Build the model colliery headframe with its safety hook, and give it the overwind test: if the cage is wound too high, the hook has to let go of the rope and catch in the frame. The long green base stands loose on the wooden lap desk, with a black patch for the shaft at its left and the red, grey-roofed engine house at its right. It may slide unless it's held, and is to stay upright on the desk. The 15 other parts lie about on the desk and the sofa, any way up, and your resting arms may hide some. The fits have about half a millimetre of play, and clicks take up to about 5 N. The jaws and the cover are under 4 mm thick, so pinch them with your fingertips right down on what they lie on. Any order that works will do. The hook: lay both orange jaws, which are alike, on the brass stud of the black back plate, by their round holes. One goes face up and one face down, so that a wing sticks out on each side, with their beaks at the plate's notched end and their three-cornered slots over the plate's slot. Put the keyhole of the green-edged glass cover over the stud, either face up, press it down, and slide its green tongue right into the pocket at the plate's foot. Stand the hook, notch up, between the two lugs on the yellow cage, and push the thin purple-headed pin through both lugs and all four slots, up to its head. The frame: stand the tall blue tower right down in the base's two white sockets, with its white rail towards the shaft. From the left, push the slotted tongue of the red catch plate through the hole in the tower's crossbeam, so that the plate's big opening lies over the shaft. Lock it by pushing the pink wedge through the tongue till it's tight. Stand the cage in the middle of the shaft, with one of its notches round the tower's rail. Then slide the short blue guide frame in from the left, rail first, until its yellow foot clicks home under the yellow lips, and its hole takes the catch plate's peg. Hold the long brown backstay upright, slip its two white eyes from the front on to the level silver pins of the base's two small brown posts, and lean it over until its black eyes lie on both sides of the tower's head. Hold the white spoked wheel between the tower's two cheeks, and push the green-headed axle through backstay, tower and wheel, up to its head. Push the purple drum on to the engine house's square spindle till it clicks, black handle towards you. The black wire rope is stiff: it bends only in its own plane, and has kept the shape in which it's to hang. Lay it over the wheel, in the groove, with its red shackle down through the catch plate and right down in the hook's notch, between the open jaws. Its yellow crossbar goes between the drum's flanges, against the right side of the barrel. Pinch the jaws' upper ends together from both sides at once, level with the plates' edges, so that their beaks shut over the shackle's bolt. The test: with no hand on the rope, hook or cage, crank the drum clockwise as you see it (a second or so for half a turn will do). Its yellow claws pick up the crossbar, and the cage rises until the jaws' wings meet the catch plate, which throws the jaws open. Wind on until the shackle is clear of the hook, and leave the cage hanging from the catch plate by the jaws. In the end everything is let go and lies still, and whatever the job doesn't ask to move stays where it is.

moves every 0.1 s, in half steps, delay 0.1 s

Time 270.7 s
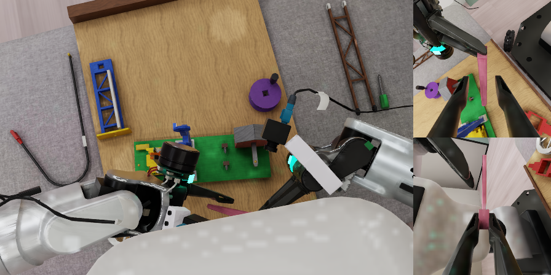C579 R513648250426523437505596529009e581625248 L505644253576565496471528408028e433607235

R507490505
R507488507
R507490507 Le503484505
R505490507 Le503482507
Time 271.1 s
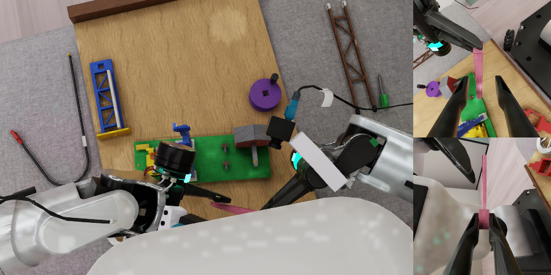C579 R515646251426523436505596528009e582624248 L504643253576565496471528408028e433606235

R505490507
R505492505
R505494505
R503494505
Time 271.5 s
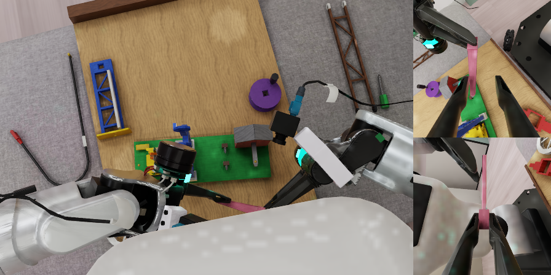C579 R516645252426523436505596528009e582623248 L504643253576565496471528409028e433605235

R503494505
R503494505 Le503484505
R503494505 Le503484507
R501494504
